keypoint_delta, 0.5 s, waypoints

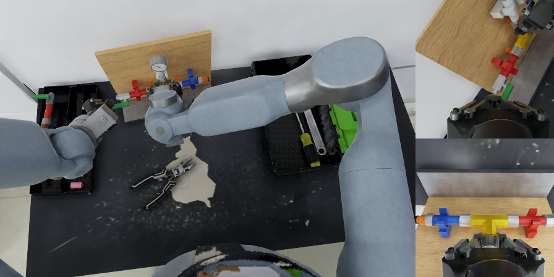R -130 804 465, -17 68 71, -97 0 -23, 24. L -271 798 401, 1 68 73, 64 56 -53, 0. Camera 940, 0 94 34, 100 0 0

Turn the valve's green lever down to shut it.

R500499504476499495523499506 L502544499502500500502500500
